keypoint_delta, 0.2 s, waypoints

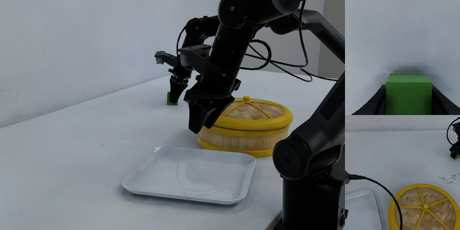R 2 366 1406, -30 95 1, 5 0 100, 31. L 52 267 843, -28 93 23, -63 0 -77, 32. Camera 387, 0 29 96, 100 0 0

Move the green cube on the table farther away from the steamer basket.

R501497501499499510497499488 L500500500497500496502500503
